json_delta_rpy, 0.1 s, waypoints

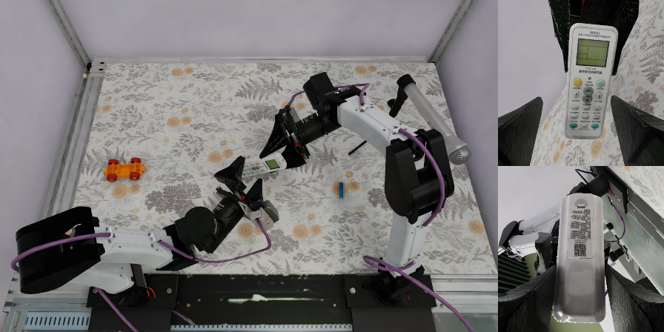R 260 -18 197, -29 88 -38, -29 -45 -84, 46. L 222 22 205, 77 -63 9, -36 -55 -76, 66. Camera -184 21 976, 48 1 -88, 0 -100 -1

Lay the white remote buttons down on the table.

{"right": {"position": {"x": 10.0, "y": -5.0, "z": -25.0}, "rotation": {"roll": 0.6, "pitch": -13.4, "yaw": 3.5}, "grip": 0.38}, "left": {"position": {"x": 10.0, "y": 10.0, "z": -30.0}, "rotation": {"roll": -2.4, "pitch": 11.5, "yaw": 5.2}, "grip": 0.70}}
